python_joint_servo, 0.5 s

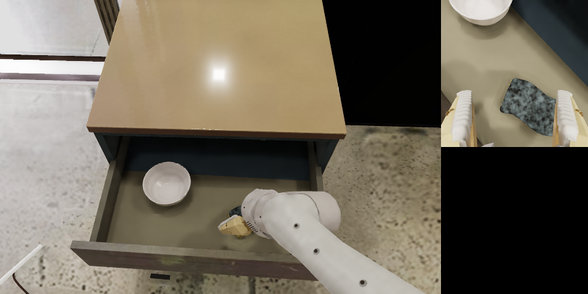R joints -19 19 40 105 3 29 -33, 524 -108 127, 42 36 -83, 73 -68 7, 107. Camera 179 -76 924, 55 2 -84, 3 -100 0
arm.servo_j([-0.332, 0.324, 0.701, 1.833, 0.044, 0.502, -0.570])
arm.gripper.move(0.107)

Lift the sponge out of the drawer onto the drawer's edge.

arm.servo_j([-0.342, 0.331, 0.652, 1.862, 0.038, 0.471, -0.478])
arm.gripper.move(0.135)
